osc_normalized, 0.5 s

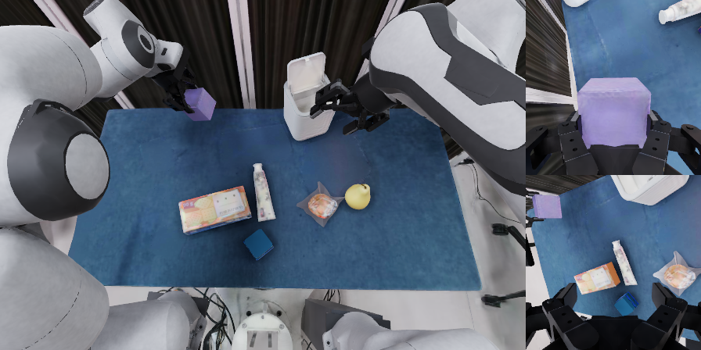R 454 -102 337, -2 49 -87, -7 -87 -49, 85. L 610 276 159, -1 -39 -92, -99 12 -4, 60. Camera 116 -1 863, 36 6 -93, 10 -99 -2

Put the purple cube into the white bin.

[-0.044, 0.101, 0.015, 0.351, -0.011, 0.032, -1.00, -0.227, -0.191, 0.222, -0.373, 0.020, 0.052, 0.52]
